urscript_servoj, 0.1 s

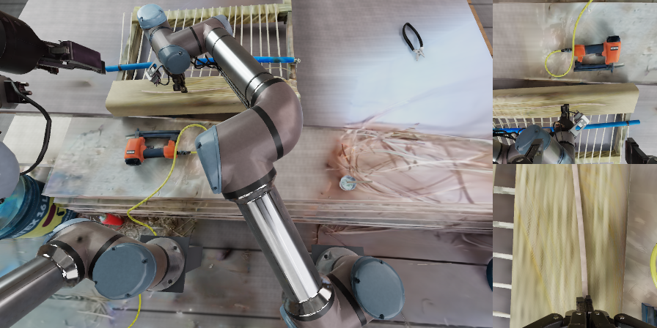R joints 123 -28 39 -101 -90 -62, 650 298 136, 0 0 -100, -100 -9 0, 3. L joints 71 -127 112 -103 -81 -16, 376 341 540, 50 0 -87, -1 100 0, 88. Camera 75 -2 866, 34 4 -94, 5 -100 -2
servoj([2.1390, -0.4838, 0.6776, -1.7545, -1.5752, -1.0777]) # right
rq_move(247) # right
servoj([1.2440, -2.2112, 1.9463, -1.7951, -1.4081, -0.2790]) # left
rq_move(0) # left

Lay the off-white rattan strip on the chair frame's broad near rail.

servoj([2.1382, -0.4809, 0.6843, -1.7629, -1.5752, -1.0776]) # right
rq_move(255) # right
